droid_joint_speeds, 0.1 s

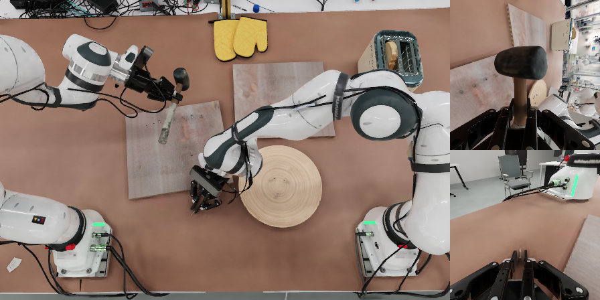R joints 33 52 42 -112 60 155 -135, 67 131 14, -61 54 -57, 66 75 0, 18. L joints -11 6 -10 -136 -70 123 42, 414 182 194, -17 -80 -57, -11 -56 82, 26. Camera -97 -4 1034, 36 3 -93, -1 -100 -3

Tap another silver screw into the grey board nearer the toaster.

[-0.03, 0.01, 0.03, -0.01, 0.04, 0.03, -0.06, 1.00, 0.00, 0.00, 0.00, 0.00, 0.00, 0.00, 0.00, 1.00]
